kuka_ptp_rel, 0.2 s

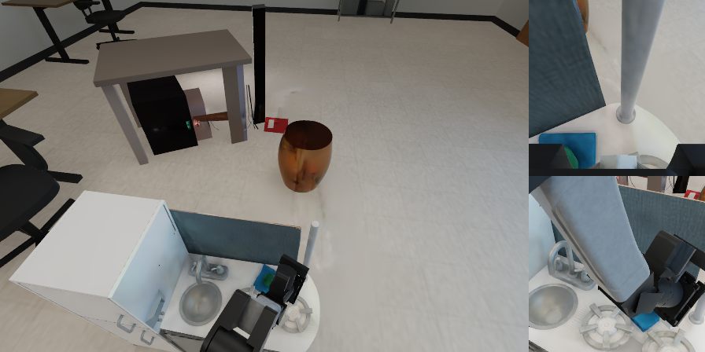R joints -22 111 42 28 3 3, 379 -158 101, 68 -33 -66, -44 -90 0, 33. Camera 38 -109 1031, 68 8 -73, 12 -99 0

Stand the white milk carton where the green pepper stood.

PTP_REL {A1 0.05, A2 5.94, A3 5.03, A4 1.17, A5 0.03, A6 0.03}
GRIP(22.5)
